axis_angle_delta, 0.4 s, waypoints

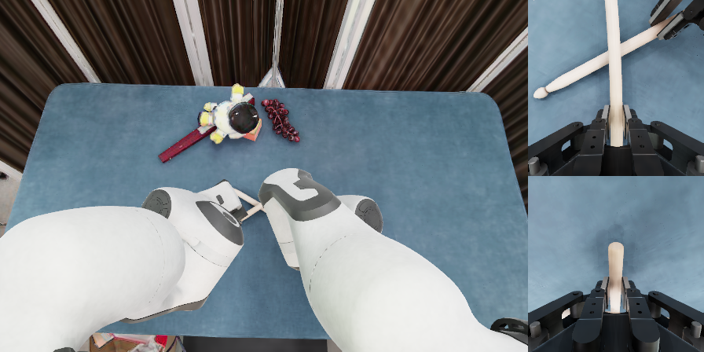R 449 -59 41, 21 37 -90, -88 47 -1, 14. L 436 72 37, 20 -32 -93, -83 -56 1, 14. Camera 227 -4 870, 38 1 -93, 7 -100 2

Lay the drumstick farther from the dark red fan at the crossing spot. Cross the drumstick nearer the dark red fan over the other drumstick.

right position: 0.5 0.1 -1.1; rotation: -0.06 0.95 0.30 0.5; gripper: 0.0
left position: 0.2 0.1 0.0; rotation: 0.40 -0.85 -0.33 0.7; gripper: 0.0
